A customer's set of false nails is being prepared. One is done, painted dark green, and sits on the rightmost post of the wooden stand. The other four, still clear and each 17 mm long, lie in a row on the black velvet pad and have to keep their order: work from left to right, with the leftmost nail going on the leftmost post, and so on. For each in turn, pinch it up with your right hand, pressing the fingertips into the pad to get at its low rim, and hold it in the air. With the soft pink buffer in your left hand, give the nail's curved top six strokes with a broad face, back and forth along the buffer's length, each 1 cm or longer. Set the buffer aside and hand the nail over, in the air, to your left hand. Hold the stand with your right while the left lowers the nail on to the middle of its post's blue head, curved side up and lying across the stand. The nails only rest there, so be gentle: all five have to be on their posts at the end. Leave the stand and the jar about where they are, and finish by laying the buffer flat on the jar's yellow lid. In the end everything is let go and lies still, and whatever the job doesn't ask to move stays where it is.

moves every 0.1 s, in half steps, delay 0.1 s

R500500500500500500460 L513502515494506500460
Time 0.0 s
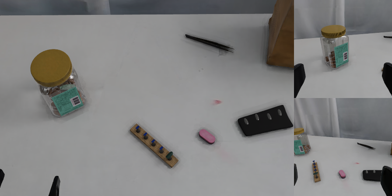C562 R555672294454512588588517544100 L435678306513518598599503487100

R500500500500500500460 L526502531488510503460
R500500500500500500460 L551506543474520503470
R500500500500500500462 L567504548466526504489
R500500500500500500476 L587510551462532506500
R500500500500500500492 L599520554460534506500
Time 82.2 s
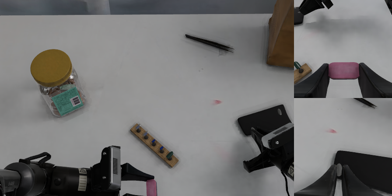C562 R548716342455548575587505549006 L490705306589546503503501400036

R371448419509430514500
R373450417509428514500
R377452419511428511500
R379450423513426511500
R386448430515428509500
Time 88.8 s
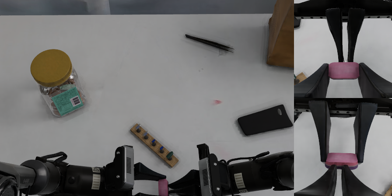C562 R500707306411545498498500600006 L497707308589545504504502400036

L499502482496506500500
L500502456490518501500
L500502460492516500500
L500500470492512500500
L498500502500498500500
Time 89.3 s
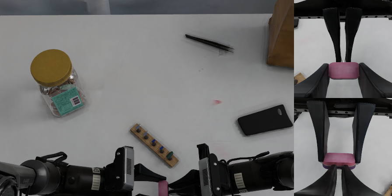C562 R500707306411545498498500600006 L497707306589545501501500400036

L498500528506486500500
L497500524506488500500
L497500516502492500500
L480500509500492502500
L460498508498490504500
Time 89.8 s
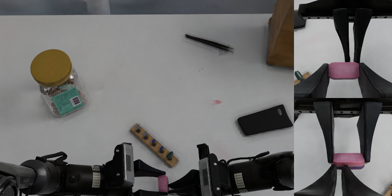C562 R500707306411545498498500600006 L497707309589545506505502400036

L455516521497482512500
L458534528493476518500
L470548532491474523500
L478552535489474523500
L484554531487478521500
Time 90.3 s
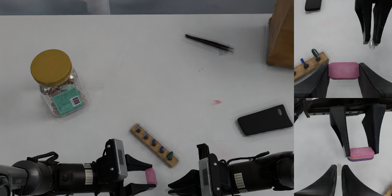C562 R500707306411545498498500600006 L489712315582554517519502402036

L489552527489482519500
L493544520491486515500
L495540514491488515500
L497532510494494508500
L498528506
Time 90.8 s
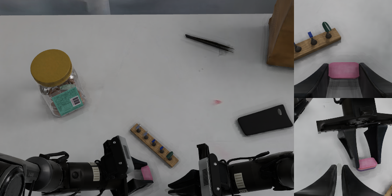C562 R500707306411545498498500600006 L487722319573565521529498404036

L500516504
L502506502
L504498502
L504496500
L504496500
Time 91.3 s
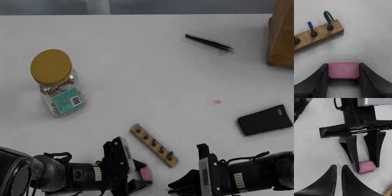C562 R500707306411545498498500600006 L486725320571567521531498405036

L504496500
L504496500
L504496500
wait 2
L500498500500500500518
L500500500500500500518
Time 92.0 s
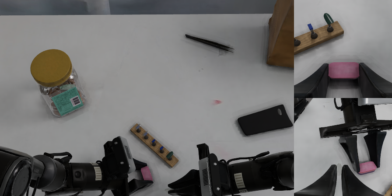C562 R500707306411545498498500600006 L487725320572566521530498405041

L500500500500500500509
hold
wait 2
L500484496
L500466492
L503450478504510494500
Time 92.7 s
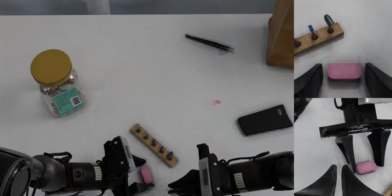C562 R500707306411545498498500600006 L487723320572566522531498405054

L504446462507518490500
L505454448505524488500
L509458441503526488500
L515466445501528490500
L519472449501528490500
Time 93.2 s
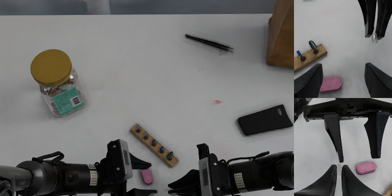C562 R500707306411545498498500600006 L490713313580559514517501401054

L524480459502524492500
L528484468502522494500
L529488480502514498500
L528492490500506500500
L518498495
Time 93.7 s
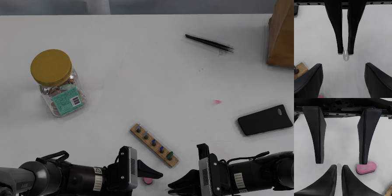C562 R500707306411545498498500600006 L495710306584555502502501400054

L506500502
L498502506
L496502508
L496502508
L496502506
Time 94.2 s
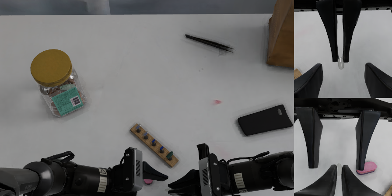C562 R500707306411545498498500600006 L497709305584554501500501400054

L498502506
L498500504
hold
hold
hold
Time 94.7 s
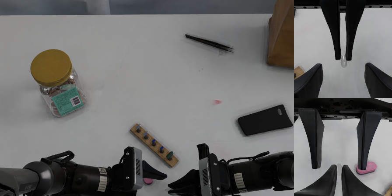C562 R500707306411545498498500600006 L497709306583555502502501400054

hold
hold
L500500500500500500460
L500500500500500500460
L500500500500500500469
L500500500500500500488
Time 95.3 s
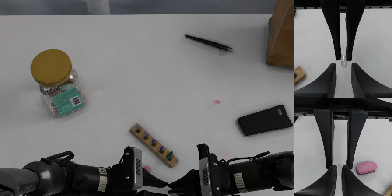C562 R500707306411545498498500600006 L497709306583555502502501400019

hold
hold
hold
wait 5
R500500500500500500533
R500500500500500500533
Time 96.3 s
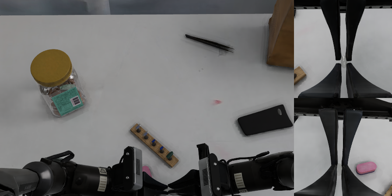C562 R500707306411545498498500600013 L497709306583555502502501400006

R500500500500500500519
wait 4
R506500500
R510500499
R522502505498508502500
R535506510494516502500
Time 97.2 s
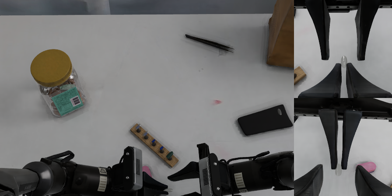C562 R500707307411545499498500600038 L497709306583555502502501400006

R535512520490534505500 L487500517500484500500
R530516532486548507500 L472502534500468502500
R521518545488558507500 L465504560500448506500
R515520553492560504500 L462508578503436510500
R509528554496558498500 L463510588501434510500
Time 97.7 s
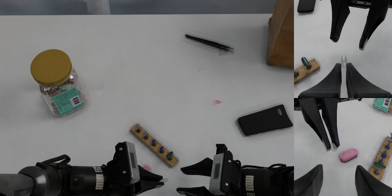C562 R505708313412542521526506596038 L494709313581556518521501402006

R507536552498554494500 L467510590498434508500
R505546546497550490500 L473514582494442508500
R504552542497548486500 L478514577492448506500
R502556534497544484500 L486520565488456505500
R498556530499540484500 L489528555486462505500
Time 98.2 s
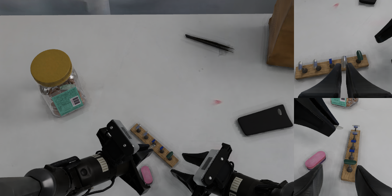C562 R505713323424543549556506582038 L489710329564561547558503419006

R499542520499526488500 L496534538490478505500
R505528510500512492500 L500534528494490504500
R506518502498504494500 L501526514
R502514498 L502514506
R502514498 L502508502
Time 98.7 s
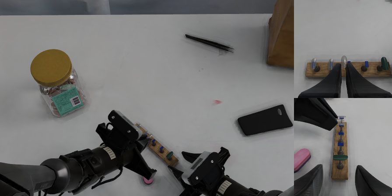C562 R504718327436547561570502571038 L487715338553565554571499430006

R502514498 L502506500
R502512498 L502504500
R502508498 L502504500
hold
hold
